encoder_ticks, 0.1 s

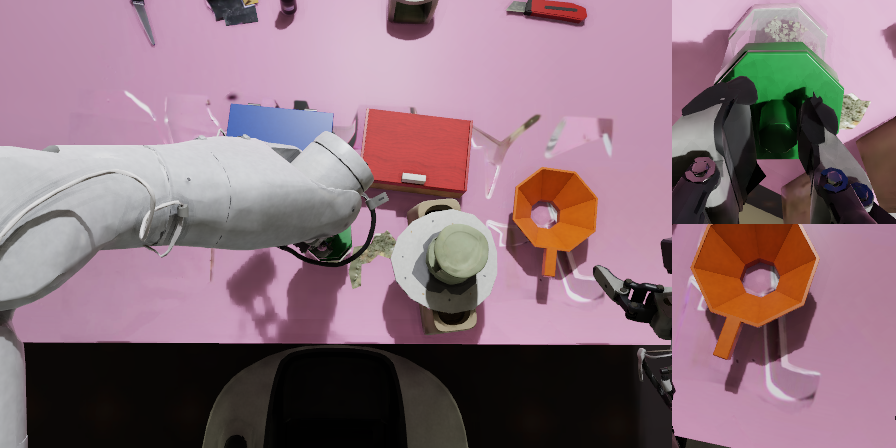R joints -139 -49 130 -132 -37 -6 38, 324 -386 184, 76 16 -63, 19 -98 -1, 119. L joints -17 -88 44 -85 -147 39 27, 367 23 86, -1 -1 -100, 75 -66 0, 18. Camera 229 3 925, 17 0 -98, 2 -100 0
470,1489,3522,546,1630,1976,2476,119,1853,1052,2544,1082,380,2488,2351,18

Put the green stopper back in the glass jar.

470,1489,3522,546,1630,1976,2476,120,1844,1012,2554,1058,340,2435,2438,6
